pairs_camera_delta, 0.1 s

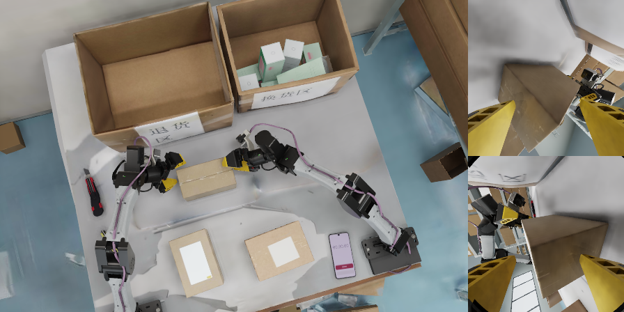R -10 34 1472, -89 28 35, 40 14 91, 94. L -199 56 1473, 78 -6 63, 40 -72 -57, 94. Camera 1568, 0 -19 -98

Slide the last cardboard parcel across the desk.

R: position x=-2 y=-14 z=+6 rotation rx=+1.1 ry=+0.5 rz=+2.8 | L: position x=-1 y=+0 z=+12 rotation rx=-1.5 ry=+1.1 rz=-0.2
